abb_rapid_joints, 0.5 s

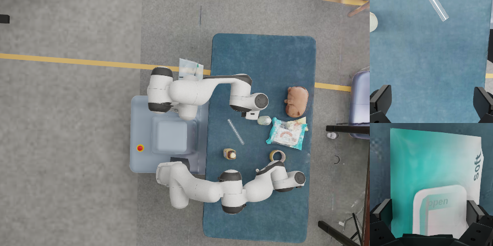R joints 8 39 -2 -97 -18 134 -27, 674 -210 59, 3 -25 -97, 3 -97 25, 75. L joints 1 -41 -1 -153 0 112 44, 329 251 303, 0 1 -100, -100 -2 0, 85. Camera -56 107 2014, 3 0 -100, 99 11 3
T_ROB_R: MoveAbsJ [8.5,39.0,-2.2,-97.0,-18.3,134.3,-26.6], vmax, fine, tool0;
T_ROB_R: g_MoveTo 75.5;
T_ROB_L: MoveAbsJ [0.5,-41.0,-1.1,-153.1,-0.2,112.0,43.9], vmax, fine, tool0;
T_ROB_L: g_MoveTo 85.0;

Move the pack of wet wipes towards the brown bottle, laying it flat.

T_ROB_R: MoveAbsJ [8.3,37.1,-1.6,-98.3,-18.1,132.4,-27.6], vmax, fine, tool0;
T_ROB_R: g_MoveTo 35.6;
